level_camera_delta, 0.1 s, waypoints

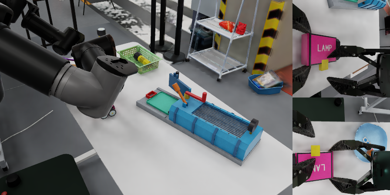R -220 680 871, -19 91 38, 89 -1 46, 51. L -198 706 930, 38 57 -73, -89 0 -46, 72. Camera 722, 0 59 81, 100 0 0

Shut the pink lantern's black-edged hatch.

R501494498499501501499 L500499500500500500459
